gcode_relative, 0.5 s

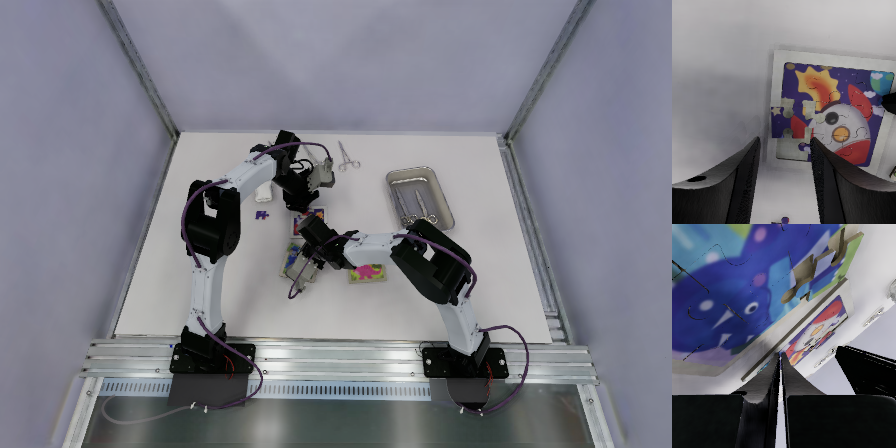R 343 71 14, 48 41 -77, 34 73 60, 0. L 436 108 42, 10 -50 -86, -99 -15 -3, 38. Camera -176 0 942, 52 1 -86, 2 -100 0

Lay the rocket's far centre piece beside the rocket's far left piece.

T1 G91 G1 X0.1 Y-0.1 Z0.0
T2 G91 G1 X-2.3 Y-0.2 Z-16.4 A0.4 B1.7 C-0.1 S37.4
